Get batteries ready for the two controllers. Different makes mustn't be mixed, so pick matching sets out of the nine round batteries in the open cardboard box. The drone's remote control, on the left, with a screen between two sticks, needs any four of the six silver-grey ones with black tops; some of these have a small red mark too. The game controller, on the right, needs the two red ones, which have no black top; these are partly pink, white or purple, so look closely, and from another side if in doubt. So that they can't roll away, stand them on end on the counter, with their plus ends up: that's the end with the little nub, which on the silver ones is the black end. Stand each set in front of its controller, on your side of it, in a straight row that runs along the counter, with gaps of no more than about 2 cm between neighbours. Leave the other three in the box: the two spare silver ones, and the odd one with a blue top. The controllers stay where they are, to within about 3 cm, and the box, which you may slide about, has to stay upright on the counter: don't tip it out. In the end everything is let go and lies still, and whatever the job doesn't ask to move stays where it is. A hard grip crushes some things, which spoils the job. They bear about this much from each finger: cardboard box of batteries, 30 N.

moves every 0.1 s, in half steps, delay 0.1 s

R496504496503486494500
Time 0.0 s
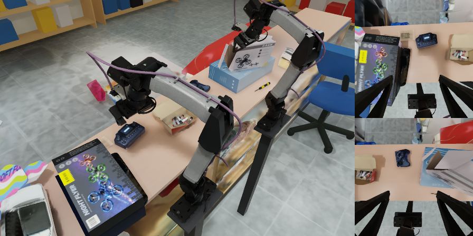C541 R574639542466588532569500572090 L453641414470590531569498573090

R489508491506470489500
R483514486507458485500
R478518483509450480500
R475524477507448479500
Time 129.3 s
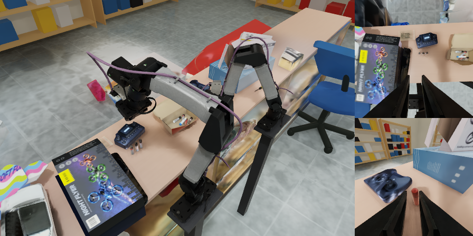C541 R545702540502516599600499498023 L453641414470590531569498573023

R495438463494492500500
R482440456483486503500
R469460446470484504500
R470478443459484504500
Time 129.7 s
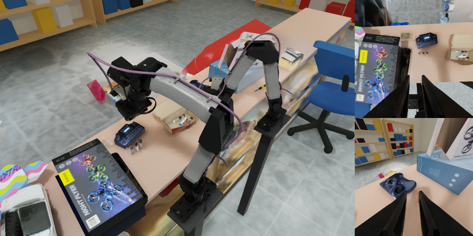C541 R541692534496521598600504503023 L453641414470590531569498573023

R468496439452486499500
R471506436448488498500
R465510430446492499500
R464512426446494499500
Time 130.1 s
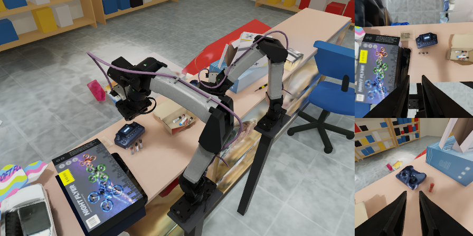C541 R533688526487541590599511510023 L453641414470590531569498573023

R461514420445498498500
R463520419445500495500
R463530416445502492500
R466540416444506488500
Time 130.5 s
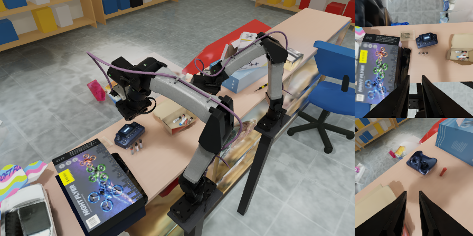C541 R523685514481563575598520509023 L453641414470590531569498573023

R468544416445508487500
R468542419445512487500
R473542420446514485500
R475542421448516484500
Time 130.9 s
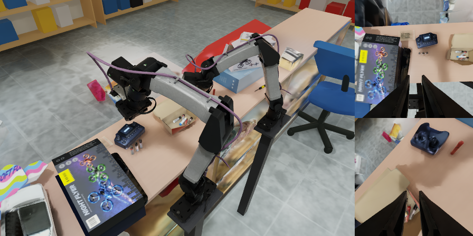C541 R514687503483581556598521500023 L453641414470590531569498573023

R480544425448520484500
R485544428449522482500
R499538448463518483500
R503538455465518481500
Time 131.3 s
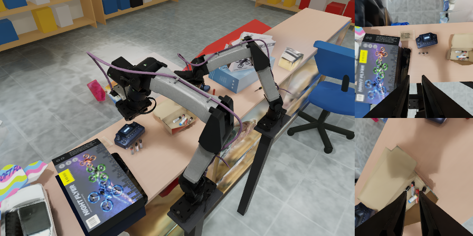C541 R507689493487593535598518488023 L453641414470590531569498573023

R506538460465520481500
R502534467469520483500
R505536473470522484500
R507534476472520483500
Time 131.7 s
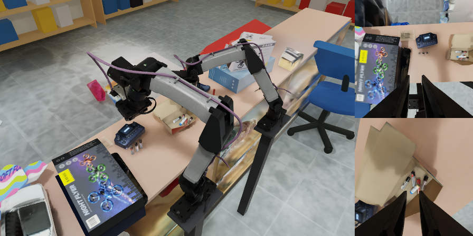C541 R504691487492598520597512479023 L453641414470590531569498573023

R506534477473520484500
R507530482479516484500
R510532485479518484500
R510534485478518483500
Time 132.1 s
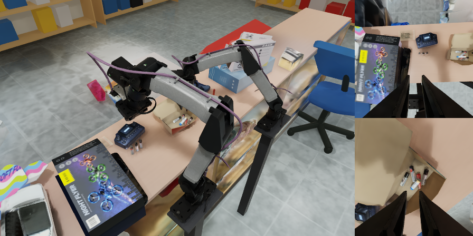C541 R502692484495600508595507470023 L453641414470590531569498573023

R509536486478520483500
R510536487479518484500
R514532489485514484500
R516526490490508487500
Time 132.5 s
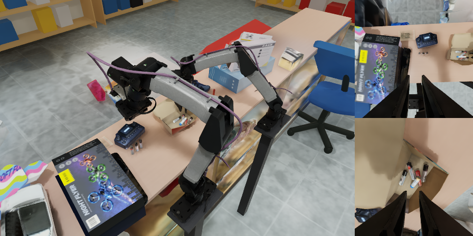C541 R501694483498600498593501463023 L453641414470590531569498573023

R514524492496506487500
R513524496497504489500
R513524496499504487500
R514522497499504487500
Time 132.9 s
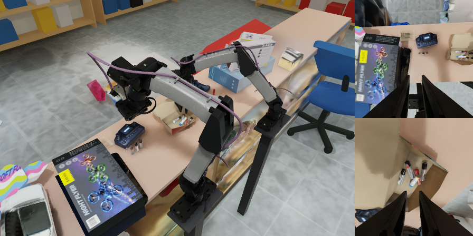C541 R502694482498600496592500462023 L453641414470590531569498573023

R513520499500504489500
R510512499499502493500
R504502499
hold
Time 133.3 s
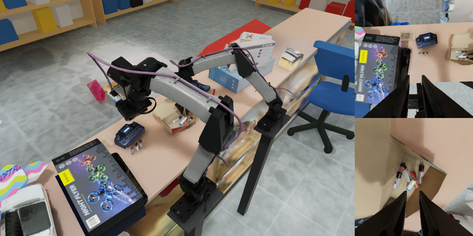C541 R503697482503600495592495460023 L453641414470590531569498573023

hold
hold
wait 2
R499508501503500500509
R500516503503500500509
